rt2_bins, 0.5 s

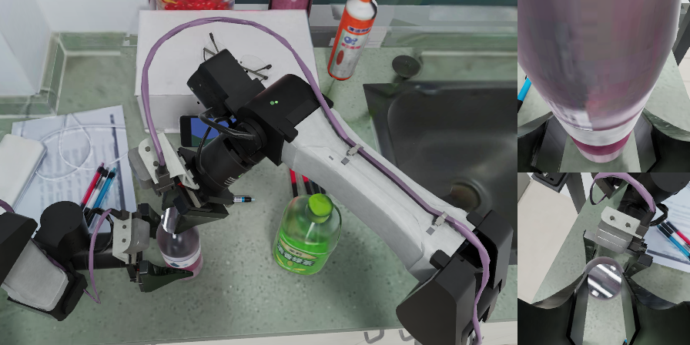R 243 67 226, -38 73 -56, 88 48 3, 33. L 245 63 61, 7 -99 -8, -100 -7 -1, 63. Camera 3 0 805, 47 -8 -88, -4 -100 7

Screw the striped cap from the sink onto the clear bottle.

0 128 128 126 130 127 52 255 128 128 128 128 127 128 191
